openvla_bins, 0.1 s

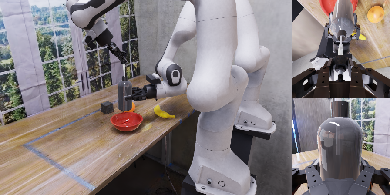R -108 -9 1129, -95 15 -27, -30 -34 89, 65. L -110 -178 1065, 59 68 43, -33 -29 90, 28. Camera 569, 0 -93 -36

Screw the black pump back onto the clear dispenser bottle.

128 128 128 128 128 128 75 128 128 128 128 128 128 1
